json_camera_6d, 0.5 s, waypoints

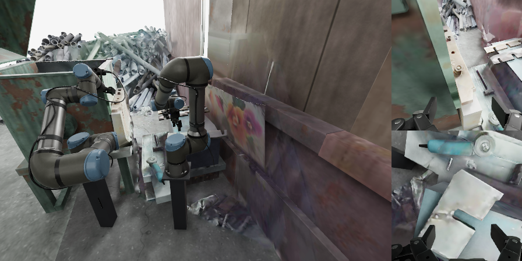R -154 -13 1428, 6 86 51, -55 -40 73, 88. L -583 -239 1135, -12 13 98, 99 6 11, 87. Camera 742, 0 -88 -48
{"right": {"position": [-0.154, -0.013, 1.428], "rotation": [-0.835, 0.322, -0.446, -0.547, -0.405, 0.733], "gripper": 0.088}, "left": {"position": [-0.583, -0.239, 1.135], "rotation": [0.040, -0.990, 0.136, 0.992, 0.056, 0.113], "gripper": 0.087}}

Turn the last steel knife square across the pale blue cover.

{"right": {"position": [-0.190, -0.002, 1.424], "rotation": [-0.708, 0.402, -0.580, -0.703, -0.331, 0.629], "gripper": 0.088}, "left": {"position": [-0.583, -0.239, 1.135], "rotation": [0.040, -0.990, 0.136, 0.992, 0.056, 0.113], "gripper": 0.087}}
